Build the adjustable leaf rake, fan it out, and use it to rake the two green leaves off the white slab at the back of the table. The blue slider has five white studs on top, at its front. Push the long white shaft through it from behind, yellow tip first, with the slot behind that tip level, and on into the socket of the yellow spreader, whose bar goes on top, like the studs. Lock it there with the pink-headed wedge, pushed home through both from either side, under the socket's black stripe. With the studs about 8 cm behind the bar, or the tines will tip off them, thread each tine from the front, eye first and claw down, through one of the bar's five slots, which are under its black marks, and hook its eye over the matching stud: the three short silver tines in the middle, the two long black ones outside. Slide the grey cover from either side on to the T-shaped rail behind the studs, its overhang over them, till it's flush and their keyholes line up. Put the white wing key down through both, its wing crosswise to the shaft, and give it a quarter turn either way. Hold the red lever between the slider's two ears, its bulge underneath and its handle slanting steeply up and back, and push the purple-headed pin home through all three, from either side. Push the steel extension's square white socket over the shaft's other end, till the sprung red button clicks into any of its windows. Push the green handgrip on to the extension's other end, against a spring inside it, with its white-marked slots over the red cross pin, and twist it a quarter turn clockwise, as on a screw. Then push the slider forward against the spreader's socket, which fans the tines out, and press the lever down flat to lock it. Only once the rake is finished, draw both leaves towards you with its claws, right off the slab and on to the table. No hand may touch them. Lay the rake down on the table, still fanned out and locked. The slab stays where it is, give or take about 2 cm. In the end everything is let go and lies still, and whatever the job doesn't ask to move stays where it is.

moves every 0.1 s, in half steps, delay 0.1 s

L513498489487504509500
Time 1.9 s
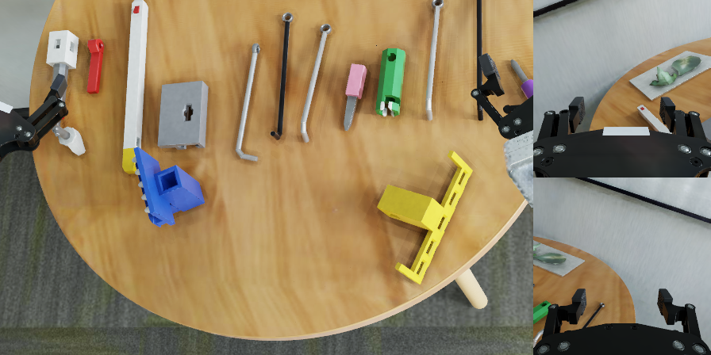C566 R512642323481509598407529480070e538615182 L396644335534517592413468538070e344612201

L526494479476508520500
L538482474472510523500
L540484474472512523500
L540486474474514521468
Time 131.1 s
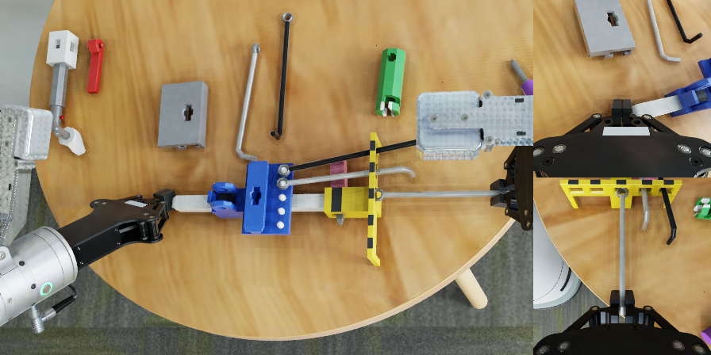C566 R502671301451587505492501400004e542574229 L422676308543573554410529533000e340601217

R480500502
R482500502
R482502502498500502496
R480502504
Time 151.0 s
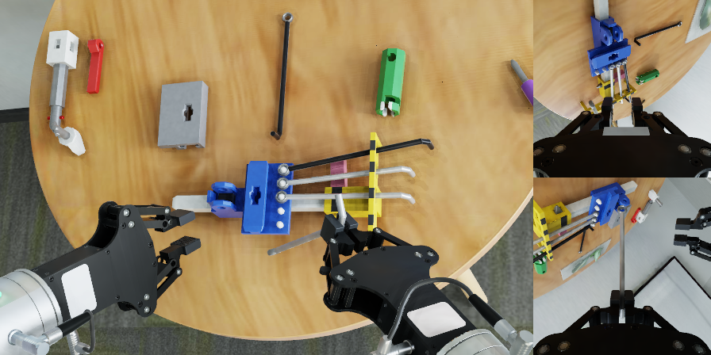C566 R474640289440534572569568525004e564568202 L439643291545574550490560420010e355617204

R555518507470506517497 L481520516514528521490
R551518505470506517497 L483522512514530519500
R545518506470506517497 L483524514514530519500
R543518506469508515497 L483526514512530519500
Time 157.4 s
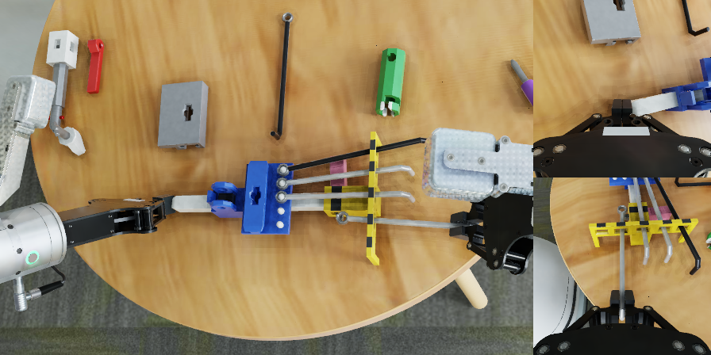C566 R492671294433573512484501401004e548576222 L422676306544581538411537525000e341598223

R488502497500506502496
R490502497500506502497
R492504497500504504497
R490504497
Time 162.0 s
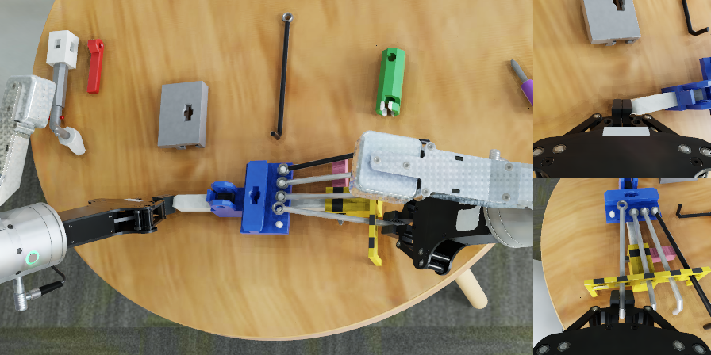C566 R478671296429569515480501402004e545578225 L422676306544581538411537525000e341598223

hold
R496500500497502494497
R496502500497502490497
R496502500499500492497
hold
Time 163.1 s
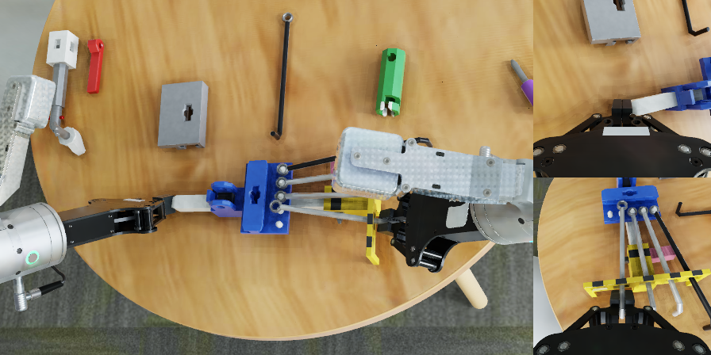C566 R477671296433573515479501402004e545576225 L422676306544581538411537525000e341598223

R504500498496500484497
R504500498496500482497
R504498498496500482497
R502500498499500490497
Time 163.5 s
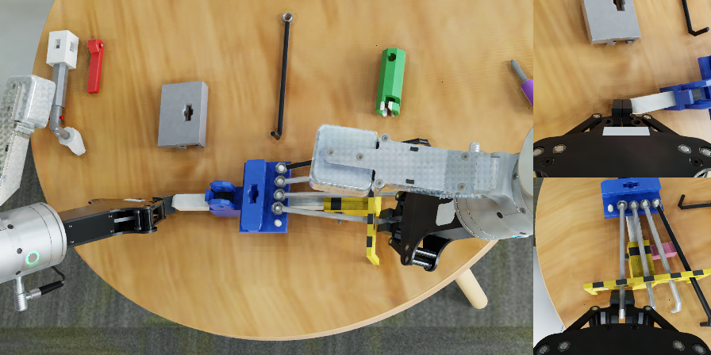C566 R477670296442580513479501402004e545574227 L422676306544581538411537525000e341598223

hold
hold
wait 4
R502500500498500500514 L491472493
R502500500500500500507 L484444485
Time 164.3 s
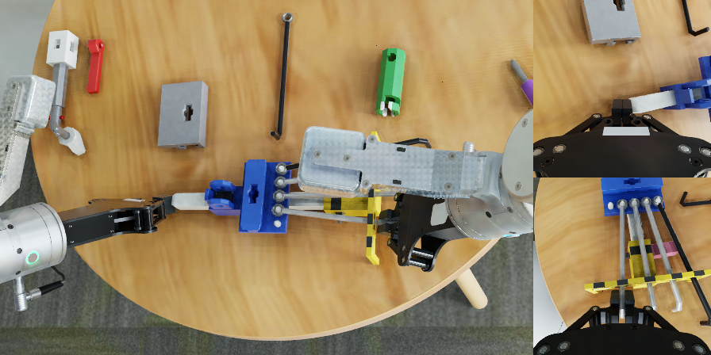C566 R478670296443581513479501402005e545573227 L422674306545581537411538525000e341598223

L485454491
L511460505501500508500
R500496502 L531456513497498514500
R500496502 L549442523501500512500
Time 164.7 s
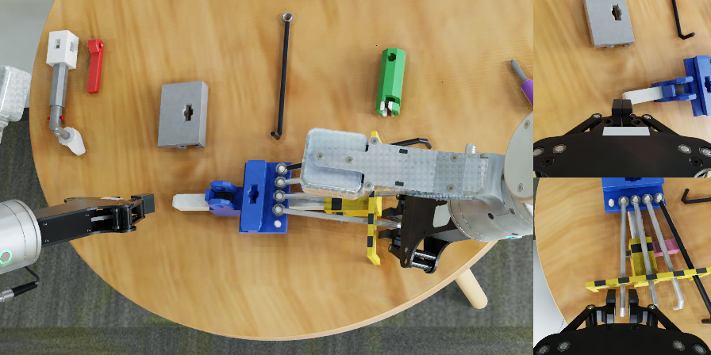C566 R478671296443581513479501402011e545573227 L422665306539584537408532523000e341596225

R502490502 L553460527502500516519
R506482501 L561478530500498520519
R508480501 L565486528498500520516
R514470501 L561500530498500520500
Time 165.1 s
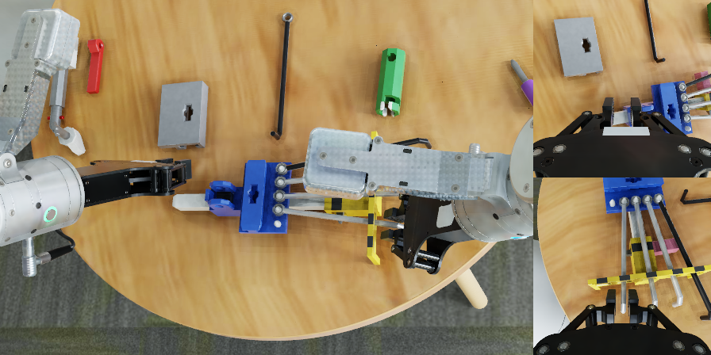C566 R479669295443581513479501402011e547572226 L433659311527589537405520523018e354598234

R520460498 L558512532498500520500
R522456500 L555516527496500520500
R512470503 L530510517497498512500
R502486504 L521516512499500508500
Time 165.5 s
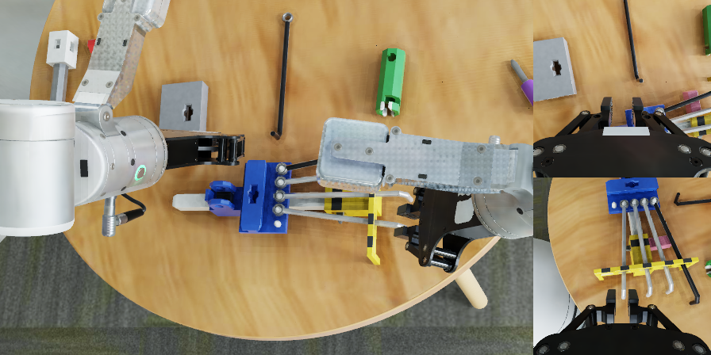C566 R483663294443581513479501402011e550569224 L444661316517592536403509522018e370597241

R498494502 L513526511499500508500
R498494502 L521526508499500508500
R500494502 L515522509499498506500
R500494504 L513516507498500504500
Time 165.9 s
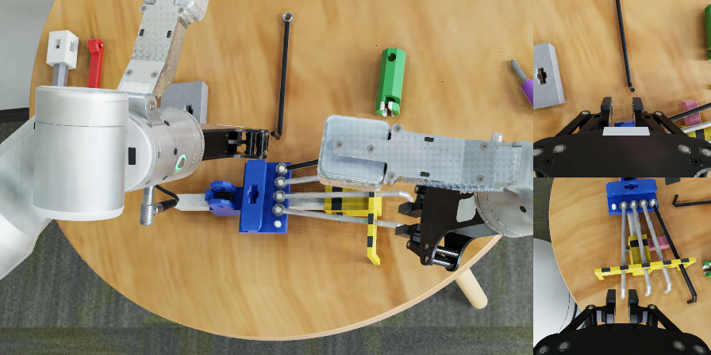C566 R483663294443581513479501402011e550568223 L447666318512593535402504521018e377596243

R498496504 L509514507498500504500
R498496504 L507512505
R498496504 L508512503498500504500
R498496504 L507512505
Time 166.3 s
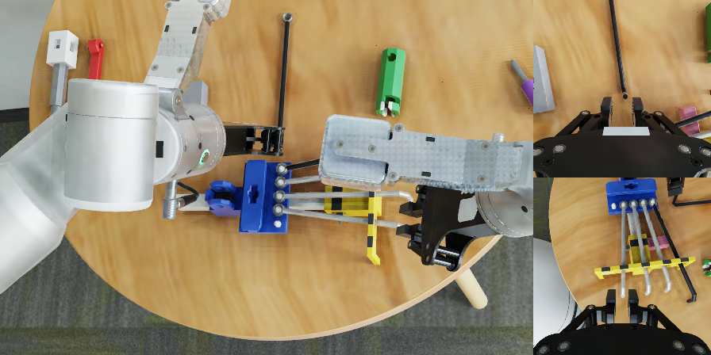C566 R483663294443581513479501402011e550568223 L449668319509593534402502521018e382596244

R498496504 L509510505500500504500
R496496502 L500506504
R496496502 L500502500
R496496502
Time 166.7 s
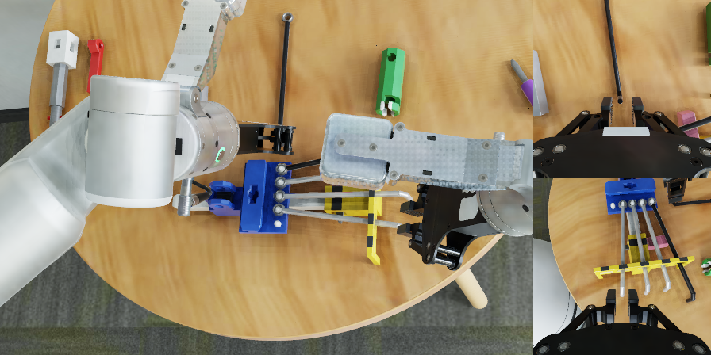C566 R483663294443581513479501402011e550568223 L450669319508594534402501521018e385595245

R496496502
R496496502
R496496502
R498496502
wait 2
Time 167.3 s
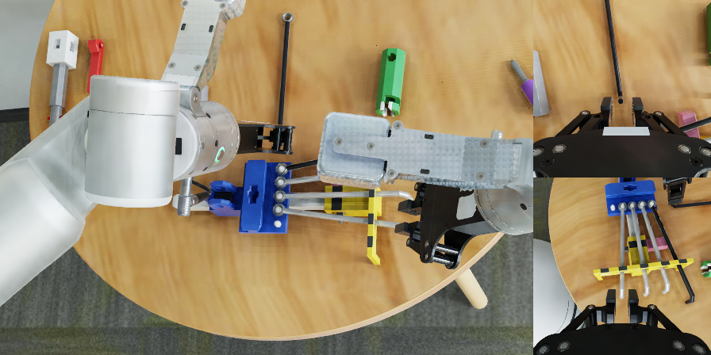C566 R483662295443581513479501402011e550568224 L450669319508594534402501521018e385595245

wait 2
L500514504
L501524508
L503526508
L505514508
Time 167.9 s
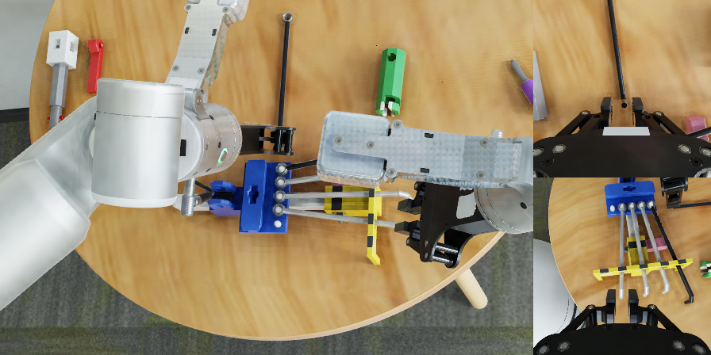C566 R483662295443581513479501402011e550568224 L450673321508594534402500521018e386595245

L505510506
L505510506
L505512506
L504508504
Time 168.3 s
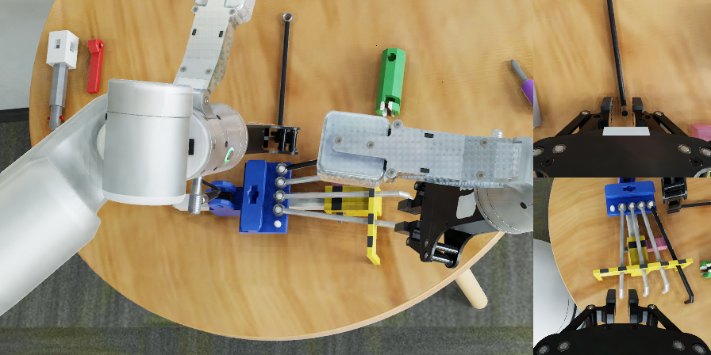C566 R483662295443581513479501402011e550568224 L450676322507594534402500521018e388595245

L504506504500502500489
L504506504500502500489
L504506502500500500493
L504504500
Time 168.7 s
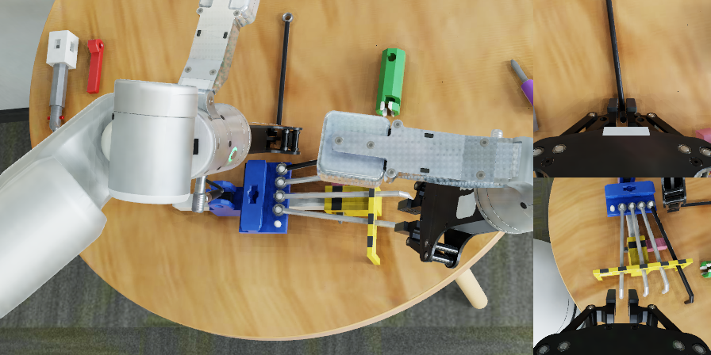C566 R483662295443581513479501402011e550568224 L450677322507594534402500521006e389594245

L504502500500500500494
L504502500500500500494
L504502498
L504502498
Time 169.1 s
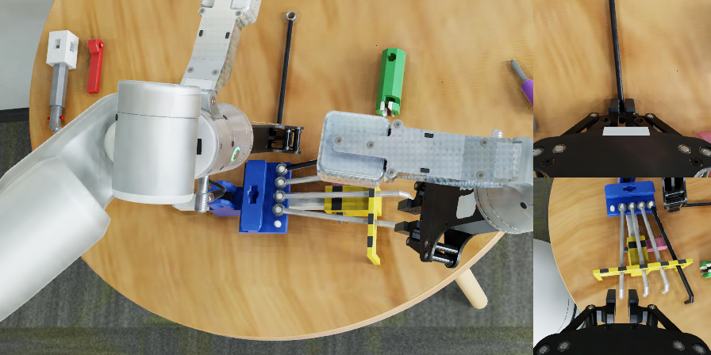C566 R483662295443581513479501402011e550568223 L450677323507593535402499521005e389594245

L504502498
L504502498
L504502498
L504502498
L502502498
L502502498
L504502498
L504502498
L502502498
R490496499495512507500 L502472496500502498496
R480490498489524515500 L503442494502502496496
R485496493491516511500 L506448499
R485496493491518513500 L509458485507500485496
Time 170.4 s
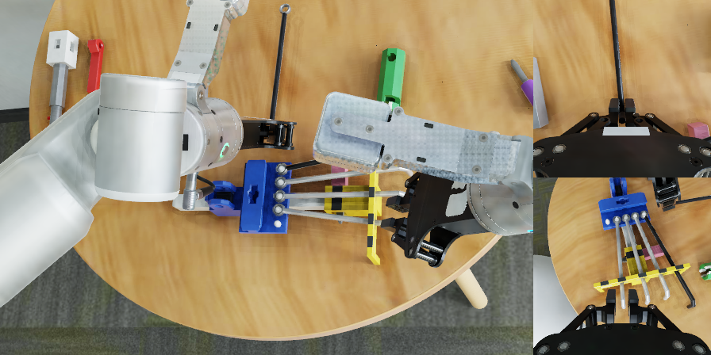C566 R480660295439578515469495405011e551569222 L450670322508593536402500522005e383595244

R478490496488524517500 L505456471512500475496
R477492492484526520500 L502458460513502469496
R475492494482526522500 L508462455513502467496
R477492494482526522509 L507468453513502465496
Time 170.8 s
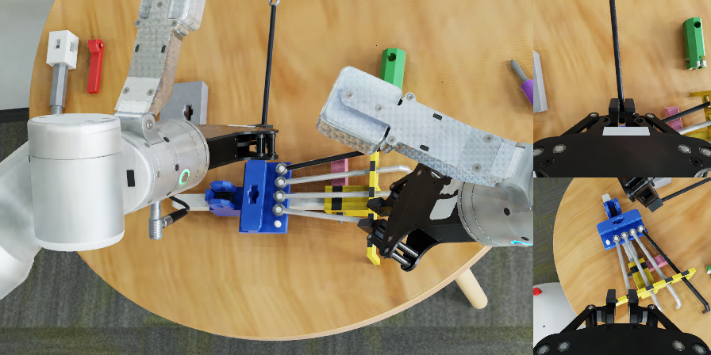C566 R474658295432570519455479413011e552572220 L451662316526586544404518522005e369599239

R477492492482526522509 L505472453513504465496
R477492492482524522507 L503480453513504465496
R475492492480522522500 L503482453511504465496
R475492494478522522500 L503484451509504465496
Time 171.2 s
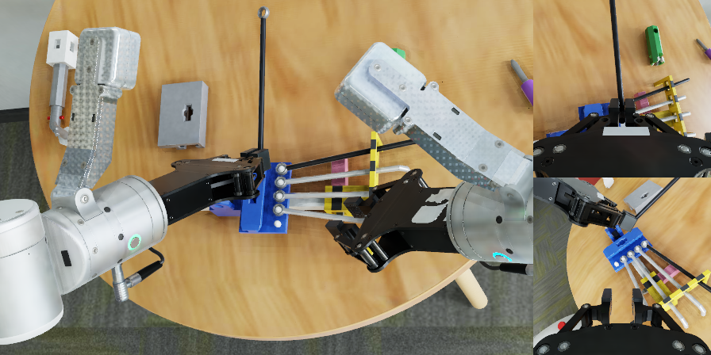C566 R469655294424561523445460426019e553576217 L452657307548572551412539527005e354603229

R475492494478520524500 L502482456509504465496
R475492492478520524500 L501488454509506465496
R477494492476518522500 L500490456507506465496
R485498493485510514500 L499498472502504482496
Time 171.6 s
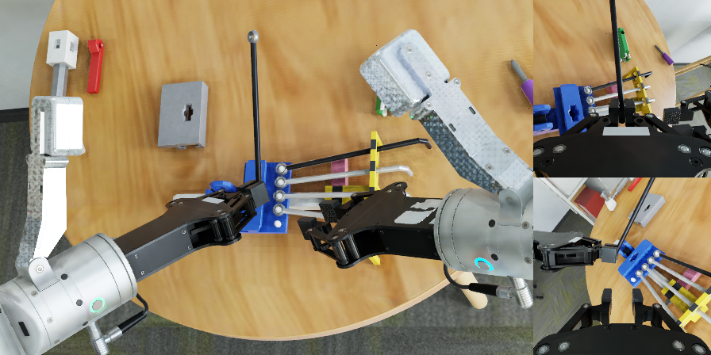C566 R464652293418551525445440442019e553579216 L453653298566554552426558533005e344604219

R488498497489508511500 L498502476502504484496
R486496497485510514500 L504496476504506478496
R483498496485510514500 L497506472502504480496
R492502497491506509500e497518492 L497504486501502490496e496508478
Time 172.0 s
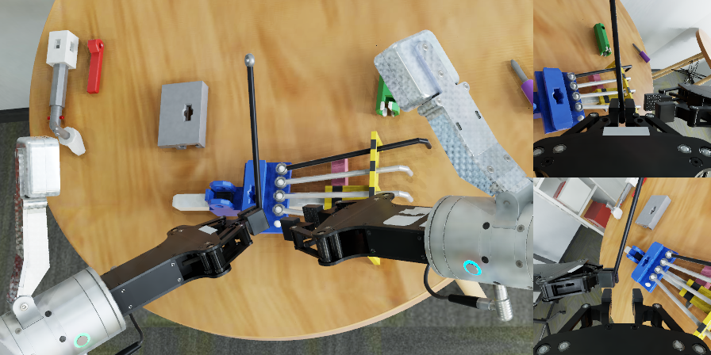C566 R461650293415546526448430452019e552581215 L453653293574543551436567537005e341604214

R494502497493504507500e497516492 L499504488501502492496
R492500497491504507500 L501500490503502488496
R490498497491504509500 L503504486501504486496
R492500499491506509500 L499506486501504488496
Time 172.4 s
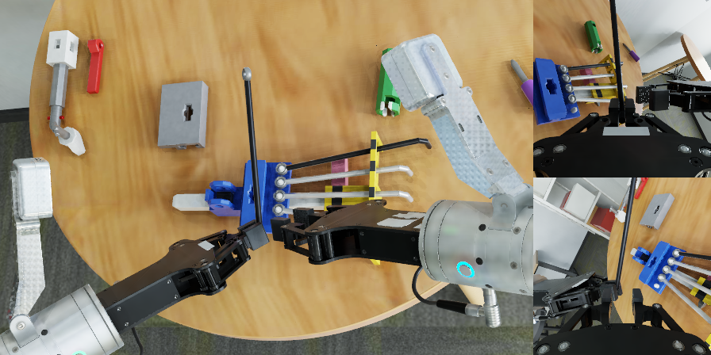C566 R459650293413542526450425457019e552584214 L453653291579537550442571539005e340605211

R492500497491506509500 L497504488501502488496
R491502495493504507500 L499504488501502490496
R496502496 L499504494
R500504498
